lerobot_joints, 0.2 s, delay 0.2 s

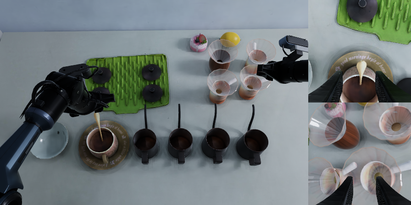R joints -11 108 -82 38 50 -30, 462 -283 154, 48 39 -79, 10 -91 -39, 27. L joints -16 88 -67 5 62 -30, 321 240 162, 23 5 -97, 23 -97 0, 40. Camera -1 6 862, 44 6 -90, 5 -100 -4
{"right_j1.pos": -11.3, "right_j2.pos": 108.5, "right_j3.pos": -81.9, "right_j4.pos": 38.3, "right_j5.pos": 49.9, "right_j6.pos": -30.4, "right_grip.pos": 27, "left_j1.pos": -16.4, "left_j2.pos": 88.5, "left_j3.pos": -67.3, "left_j4.pos": 5.4, "left_j5.pos": 62.5, "left_j6.pos": -30.3, "left_grip.pos": 40}

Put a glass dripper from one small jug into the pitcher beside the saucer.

{"right_j1.pos": -15.8, "right_j2.pos": 110.5, "right_j3.pos": -83.0, "right_j4.pos": 41.4, "right_j5.pos": 53.3, "right_j6.pos": -34.0, "right_grip.pos": 28, "left_j1.pos": -16.4, "left_j2.pos": 88.5, "left_j3.pos": -67.3, "left_j4.pos": 5.4, "left_j5.pos": 62.5, "left_j6.pos": -30.3, "left_grip.pos": 40}
